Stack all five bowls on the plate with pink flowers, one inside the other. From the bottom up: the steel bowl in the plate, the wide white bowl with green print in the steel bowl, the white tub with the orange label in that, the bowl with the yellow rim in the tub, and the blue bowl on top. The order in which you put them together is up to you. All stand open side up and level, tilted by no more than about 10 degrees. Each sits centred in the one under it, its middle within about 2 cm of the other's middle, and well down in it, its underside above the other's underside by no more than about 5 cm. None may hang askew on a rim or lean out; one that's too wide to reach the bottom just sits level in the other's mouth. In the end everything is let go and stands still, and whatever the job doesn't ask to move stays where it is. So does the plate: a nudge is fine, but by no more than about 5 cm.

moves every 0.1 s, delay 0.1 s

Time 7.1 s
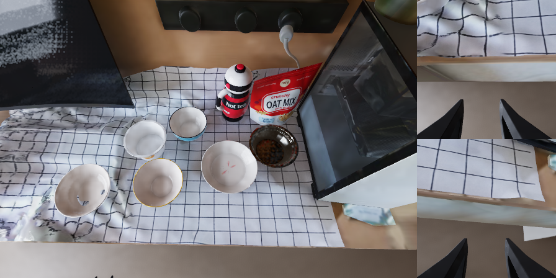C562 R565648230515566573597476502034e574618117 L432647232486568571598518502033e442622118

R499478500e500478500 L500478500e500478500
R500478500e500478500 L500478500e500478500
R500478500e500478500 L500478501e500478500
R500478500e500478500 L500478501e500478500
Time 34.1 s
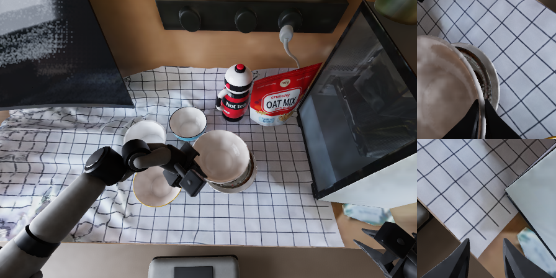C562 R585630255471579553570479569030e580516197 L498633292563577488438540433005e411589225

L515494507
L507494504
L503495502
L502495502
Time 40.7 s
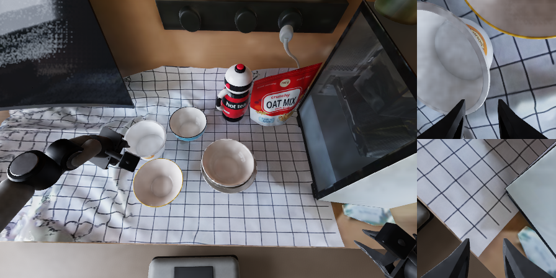C562 R585630254471580553570480569030e580516197 L431644317517592534457538418030e390580216

L505514502
L505509501
L506507501
L506506501
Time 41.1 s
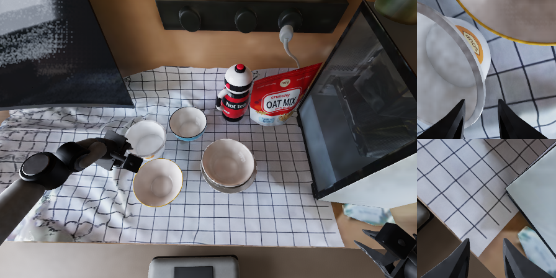C562 R585630254471580553570480569030e580516197 L431648317518593533457538418030e393582217

L506507501
L505507501
L505507501
L506506501
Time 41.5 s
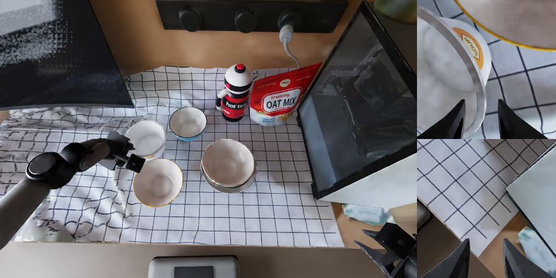C562 R585630254471580553570480569030e580516197 L431651318518593533457538418030e394582218

L505504500500501500469
L505501499500501500469
L503500499500501500483
L503500498500501500492
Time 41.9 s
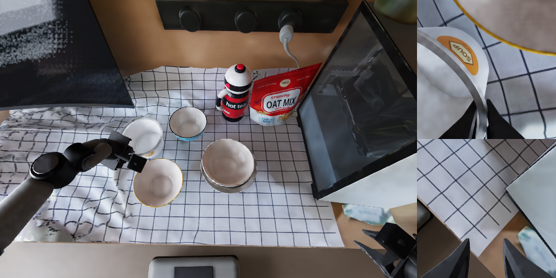C562 R585630254471580553570480569030e580516197 L432652319518592534457538418008e395583218

L503501498499501500492
L503501498499501500492
L503500499
L503500498
L502500499
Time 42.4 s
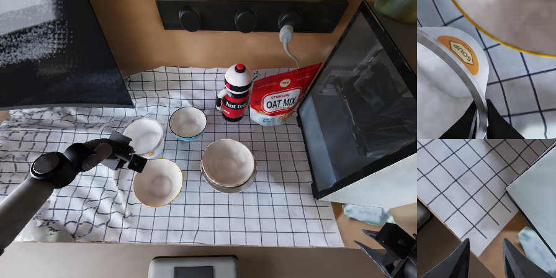C562 R585630254471580553570480569030e580516197 L433652319518592534457538418008e395583219

hold
hold
hold
hold
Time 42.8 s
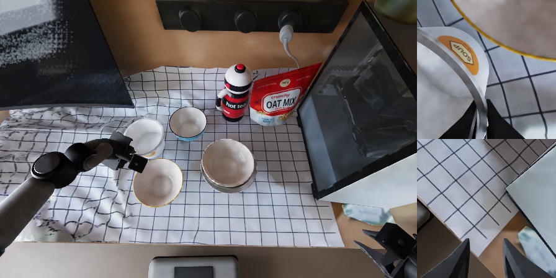C562 R585630254471580553570480569030e580516197 L433652319518592533456538419008e395583218

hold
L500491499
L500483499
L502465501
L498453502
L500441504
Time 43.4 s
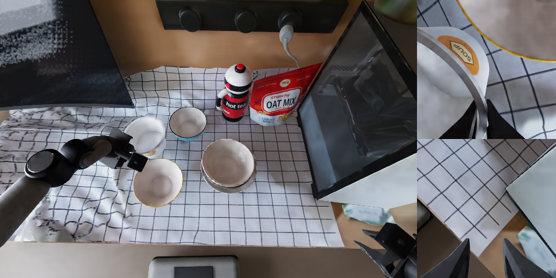C562 R585630254471580553570480569030e580516197 L436642317519593531455537419008e392580218

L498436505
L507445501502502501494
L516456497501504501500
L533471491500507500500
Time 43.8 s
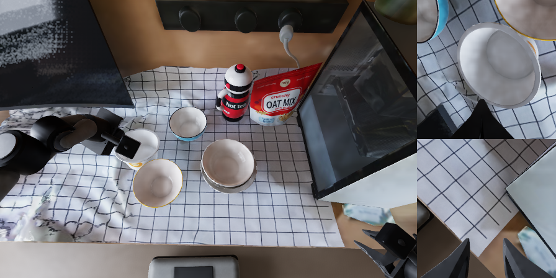C562 R585630254471580553570480569030e580516197 L439620318519592533452538421000e389574219

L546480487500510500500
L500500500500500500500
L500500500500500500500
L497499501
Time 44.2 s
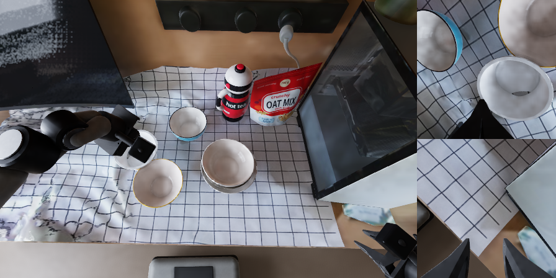C562 R585630254471580553570480569030e580516197 L445618315520593530448536423000e390574221

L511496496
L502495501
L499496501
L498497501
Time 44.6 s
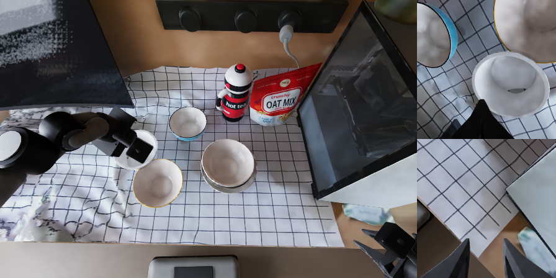C562 R585630255471580553570480569030e580516197 L448618314521593529447536423000e389574220

L493502497500497498514
L489508493498495495508
L479520487496491491515
L472529482495488488509
L470534478495487487518
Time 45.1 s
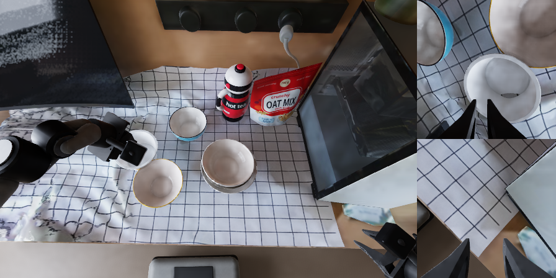C562 R585630254471580553570480569030e580516197 L443624310529591529459539418014e386576214

L470534477494487487513
L476526482495490490513
L482518487497493494507
L491508495499496497500
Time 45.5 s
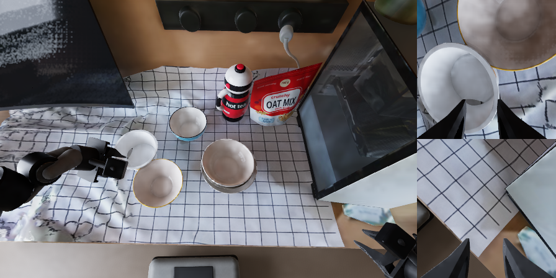C562 R585630255471580553570480569030e580516197 L433635302538588527477538410032e382578204

L496501500
L498498502
L499498502
L499497502
L499497502
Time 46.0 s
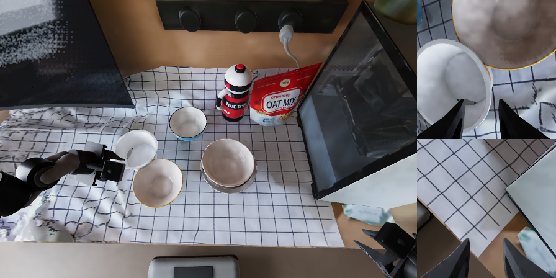C562 R585630255471580553570480569030e580516197 L433636301539588528478538410032e382578203

L499498501
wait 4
L501509502
L502520504
L503526504
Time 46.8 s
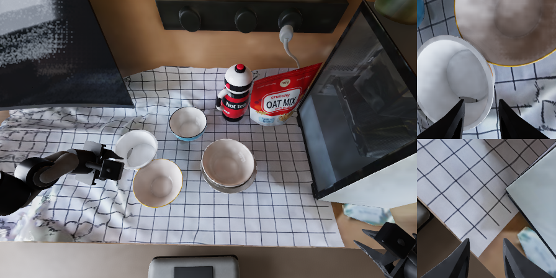C562 R585630255471580553570480569030e580516197 L431638303538588529479539410032e383579203

L507522503
L505518503
L504513504
L504507502
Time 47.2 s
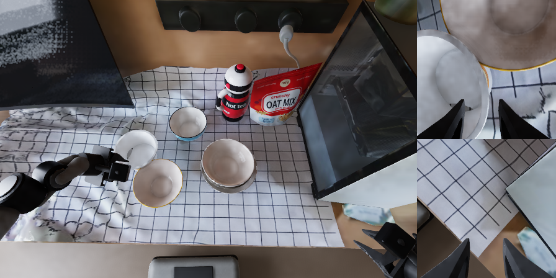C562 R585630255471580553570480569030e580516197 L432646304538588528479538410032e386583205

L504507501
L503507502
L503509501
L504508501
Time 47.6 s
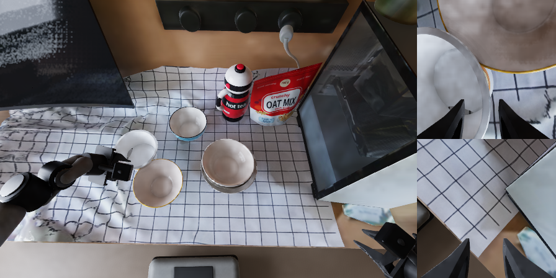C562 R585630255471580553570480569030e580516197 L432649305539588528479538410032e388584206

L503508502
L503507502
L503504500500500500467
L503502499500501500467
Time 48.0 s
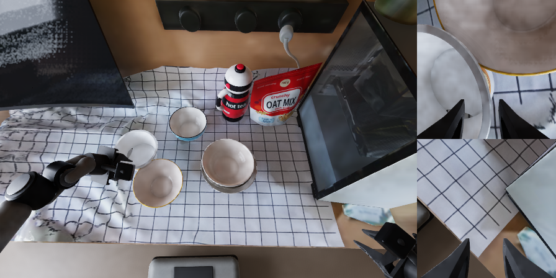C562 R585630255471580553570480569030e580516197 L432651306539588529480538410018e389585207

L503502498500501500482
L503502498499501500493
L503502498499500500493
L503502498499500500493
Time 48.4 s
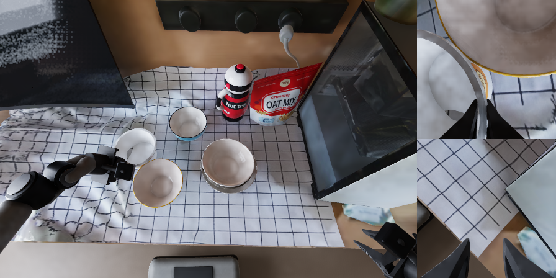C562 R585630255471580553570480569030e580516197 L433651307539587529480539410007e389585207

L502502497
L502501498
hold
hold
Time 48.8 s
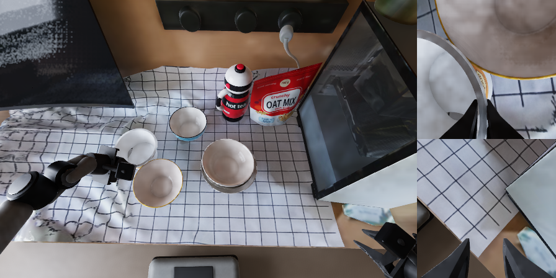C562 R585630255471580553570480569030e580516197 L433651307539587529479539410007e389585207

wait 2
L500491501
L500482502
L500464504
L498450506
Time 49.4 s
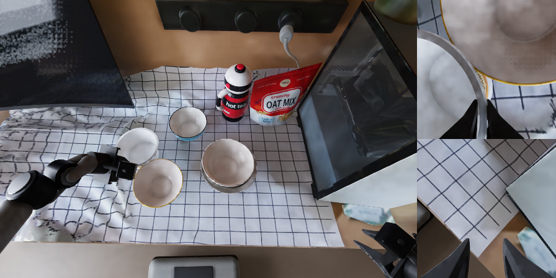C562 R585630255471580553570480569030e580516197 L436646306540588527479537410007e388583208

L498438511
L499436511502501501493
L510447505501503501493
L519458501501505501493
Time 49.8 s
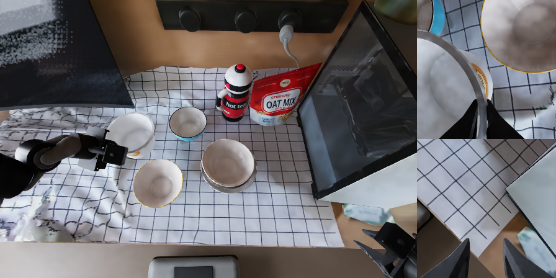C562 R585630255471580553570480569030e580516197 L437623309539588528477538411007e385578210

L536471496501508500493
L550481491500511500493
L560485489500513500493
L560486490501513500493
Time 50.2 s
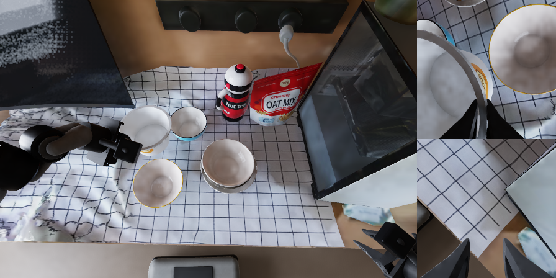C562 R585630255471580553570480569030e579516197 L455617305542588520464537414007e388577215

L561489491502513499493
L561495491501513499493
L559503491500512500493
L560506490501513500493e532501523
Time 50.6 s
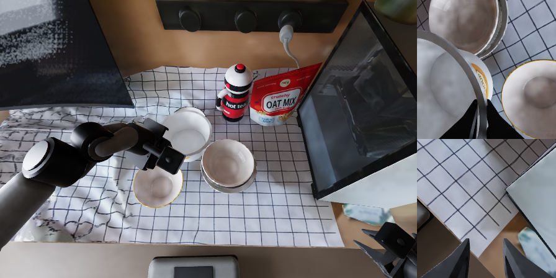C562 R585630255471580553570480569030e579516197 L481616300546588513449538422007e398580224

L555509491501512500493e531500520
L550510495501511499493
L536507499501507499493
L527504498501505499493
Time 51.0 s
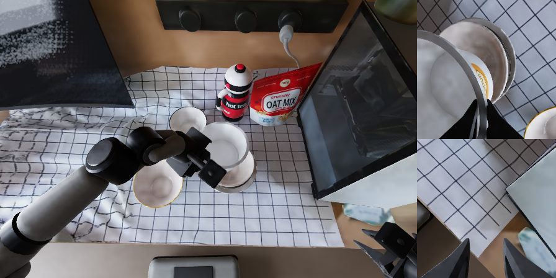C562 R585630255471580553570480569030e579516197 L501623297547588504438536431007e409581230

L513499501502502499493
L502499503
L499497503
L499498503
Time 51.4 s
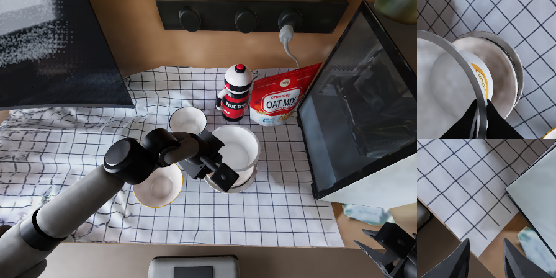C562 R585630255471580553570480569030e579516197 L504623296547588504436537432007e413582232

L499498503
L499498503
L500498502
L500498501
hold
L499513502
L498525504501500499493
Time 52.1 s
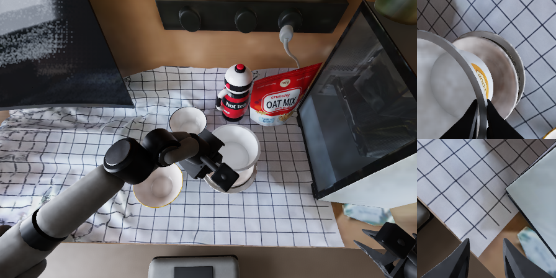C562 R585630255471580553570480569030e579516197 L504624297548588506436539433007e413582231

L497523502
L500520498
L502517499
L501516500
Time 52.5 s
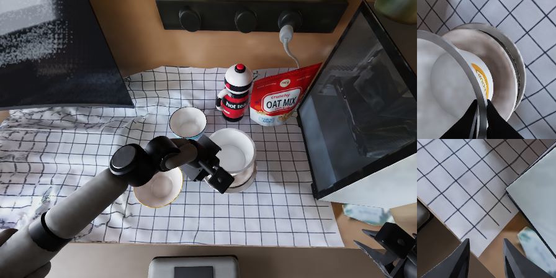C562 R585630255471580553570480569030e579516197 L503633299548588507437540433007e414584231

L500515499
L501512498
L502507498
L501506499
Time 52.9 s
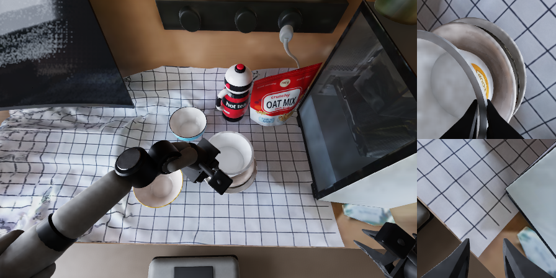C562 R585630255471580553570480569030e579516197 L502637299548588506437539433007e415585230

L501507499
L501508498
L501508498
L502507498
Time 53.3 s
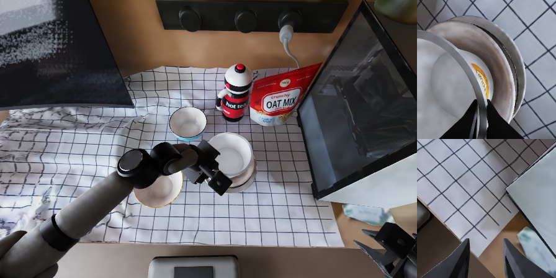C562 R585630255471580553570480569030e579516197 L502640299548588507437539433007e415585230

L501504498
L501502498
L500502498
L500502498
L500502498
L501502498
hold
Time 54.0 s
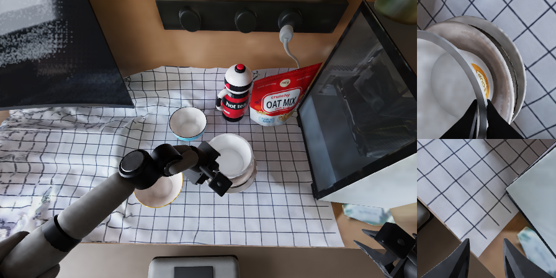C562 R585630255471580553570480569030e579516197 L503641299548587506437539433007e416586230

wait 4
L500500500500500499516
L500500500500500499516
L499499500499500500513
L500497501
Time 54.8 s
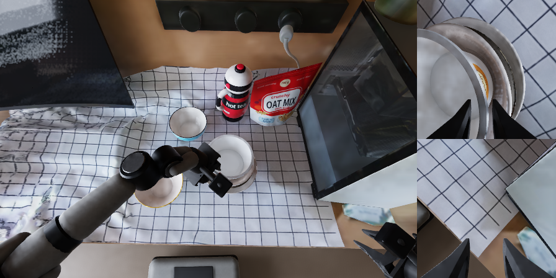C562 R585630255471580553570480569030e579516197 L503642298548587506437539433021e416586230

L500497501
L499498501
L500498500
L497488497
L494477495
L490471492501498500500
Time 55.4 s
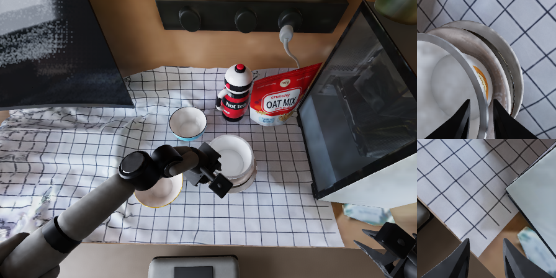C562 R585630255471580553570480569030e580516197 L504637297549587505437540434021e413586229

L482476490502495502500
L472491484503487504500
L464504479504480505500
L454515472505475506506
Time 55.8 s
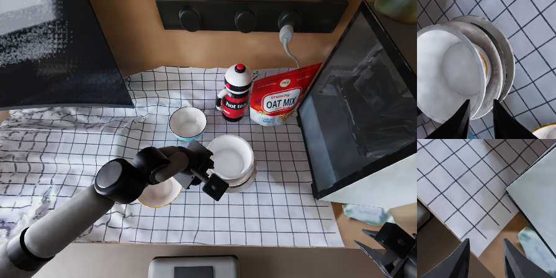C562 R585630255471580553570480569030e580516197 L494630292544588518448542425021e404585222

L449515471506472507506
L449512471506471507506
L450511472507472507500
L451510473507473507505e486494479
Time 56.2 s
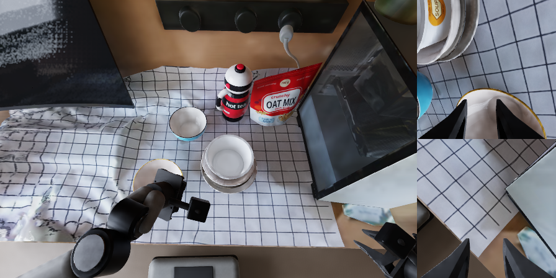C562 R585630255471580553570480569030e580516197 L473635281522589541477545414028e395586209

L453509473506473506500e491494485
L463505481505479505500
L475501488505485504500
L489501493503493502500
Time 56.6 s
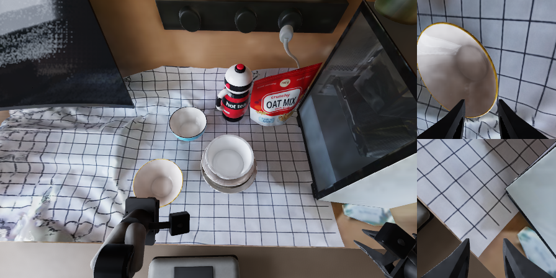C562 R585630255471580553570480569030e580516197 L458638272501587550501550413031e392586203

L496501498
hold
hold
hold
L500507502
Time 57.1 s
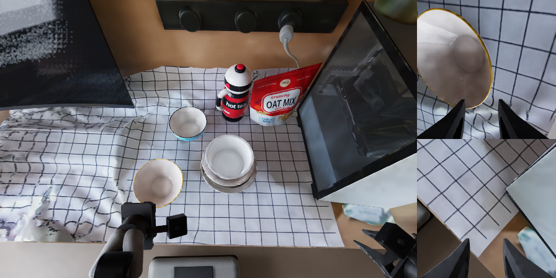C562 R585630255471580553570480569030e580516197 L457639271499586551503551414031e392586202

L500516504
L499522504
L501519504
L501515505
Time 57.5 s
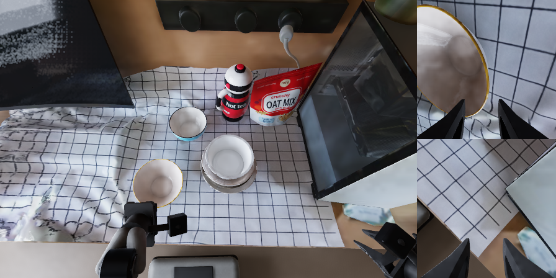C562 R585630255471580553570480569030e580516197 L457646273498586551502551414031e394589200

L501512504
L501507502
L500505503
L500505504
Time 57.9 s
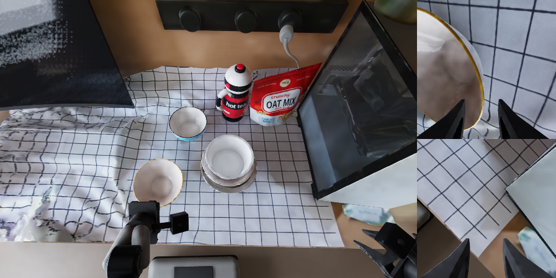C562 R585630255471580553570480569030e580516197 L457650274499586551502551414031e395591199

L499506504
L500506504
L499506504
L500504503
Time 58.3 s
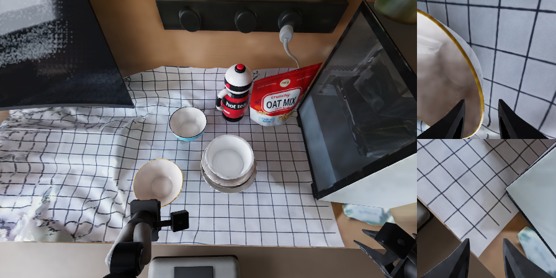C562 R585630255471580553570480569030e580516197 L457652276499586551502551414031e396592198

L500501502500500500468
L500500501500500500468
L500499501500500500482
L499499501500500500495
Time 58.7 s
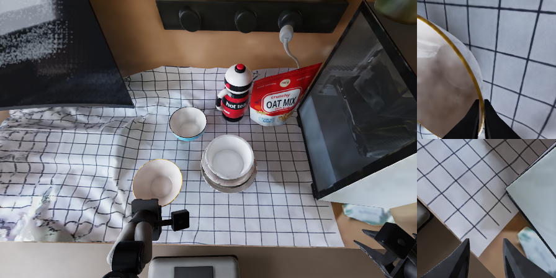C562 R585630255471580553570480569030e580516197 L457653276499586551502551414005e397593198

L499499501500500500495
L499499501500500500495
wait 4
L500491500
L500482500
L502462501
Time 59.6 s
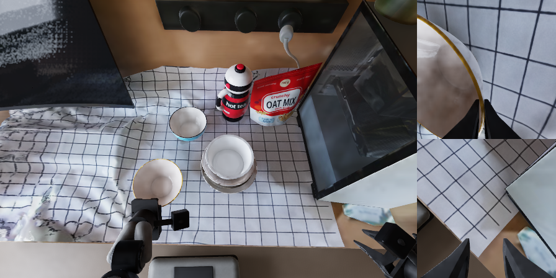C562 R585630255471580553570480569030e580516197 L457651275500587549502549413005e396591200

L502446505
L511437513503506500495
L519436517503510500495
L531441520503516500495
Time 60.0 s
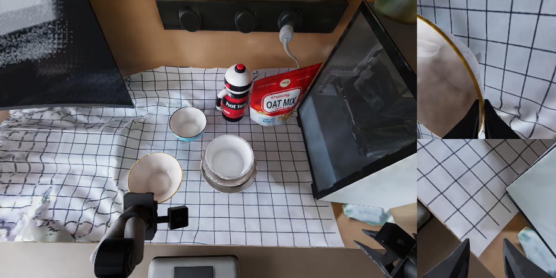C562 R585630255471580553570480569030e580516197 L460632277502588548496548412005e393583209

L540445524503520499495
L545451523502522499495
L544453524502521499495e511479532
L546468524502522499495e515485529
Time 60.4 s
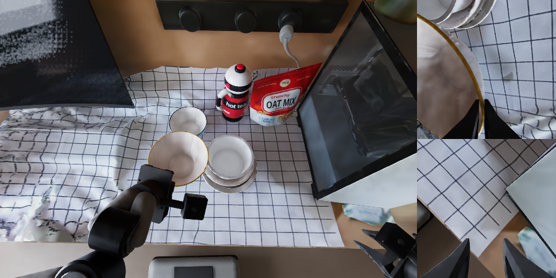C562 R585630255471580553570480569030e580516197 L477614285517588545471548417005e395576220

L548481526503523499495
L546499525503522499495
L545511520501521499495
L533509516502515499495
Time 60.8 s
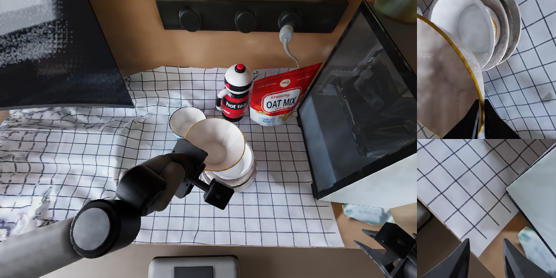C562 R585630255471580553570480569030e580516197 L495615294530588537446548431005e401575229

L524504512502510499495
L514496508502505498495
L506493505
L503492503
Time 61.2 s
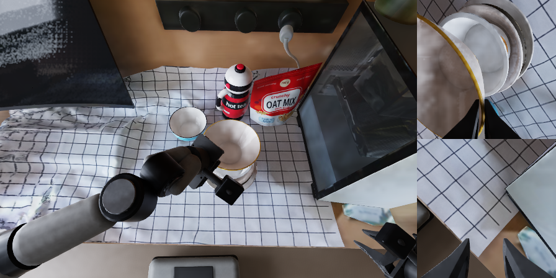C562 R585630255471580553570480569030e580516197 L500618297534587535440548436005e406576231

L503493502
L503493502
L503493502
L503494502
L502495501
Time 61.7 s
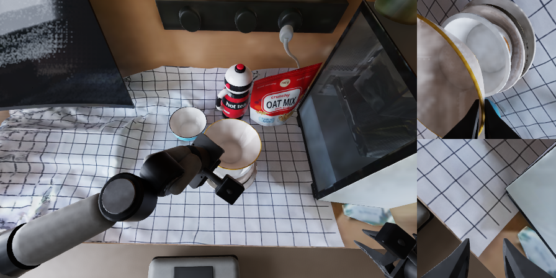C562 R585630255471580553570480569030e580516197 L500617297535587535441549437005e406576231

L501497501
hold
hold
hold
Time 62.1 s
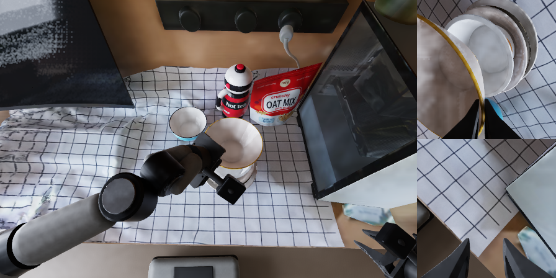C562 R585630255471580553570480569030e580516197 L501616297535587535441550437005e406576231

hold
L500513502501500501495
L499525503
L499524500501500501495
L500523495
L502520495
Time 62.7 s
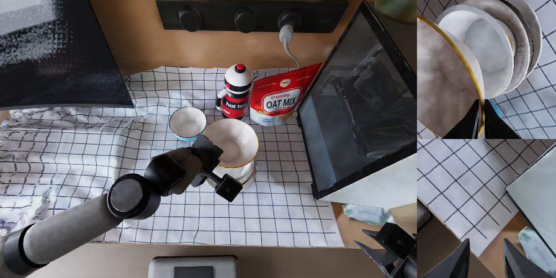C562 R585630255471580553570480569030e580516197 L500624299535586538441551437005e407578231

L501519497
L501517497
L502513496
L502510496
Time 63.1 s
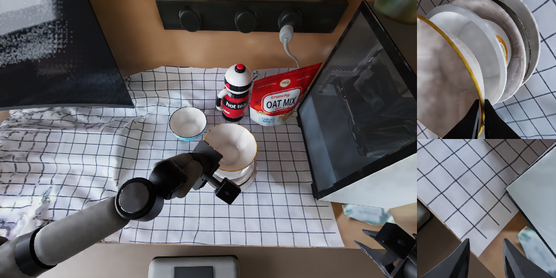C562 R585630255471580553570480569030e580516197 L500629300534586538441551437005e408580230

L501509496
L501509496
L501510496
L501511495
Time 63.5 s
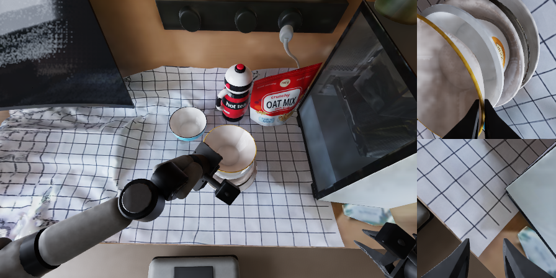C562 R585630255471580553570480569030e580516197 L500632300534586538441551437005e409581229

L502509495
L501507495
L501504496
L501503496
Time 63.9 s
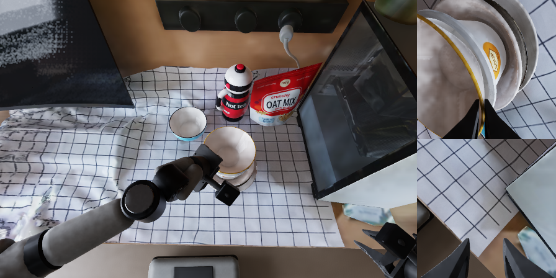C562 R585630255471580553570480569030e580516197 L500633300534586538441551437005e409581229

L501503496
L501503496
L501502497
L500501498
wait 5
L500499500500500501514
L500499500500500501512
